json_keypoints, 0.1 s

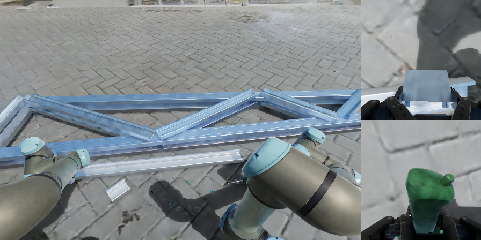R 335 -476 92, -14 21 -97, -43 87 25, 42. L 394 599 94, 13 6 -99, 2 100 6, 75. Camera -112 15 985, 71 -1 -71, -3 -100 -1
{"right": {"points": [351.6, -500.8, 207.8, 348.2, -503.0, 84.0, 321.4, -449.2, 99.3]}, "left": {"points": [378.4, 592.2, 212.9, 395.5, 646.3, 97.0, 393.3, 551.8, 91.3]}}

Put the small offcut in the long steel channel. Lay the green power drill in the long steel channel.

{"right": {"points": [398.3, -490.8, 217.4, 356.1, -482.6, 104.8, 347.9, -462.4, 111.6]}, "left": {"points": [369.3, 618.5, 207.9, 423.5, 651.8, 102.6, 425.7, 597.4, 100.6]}}
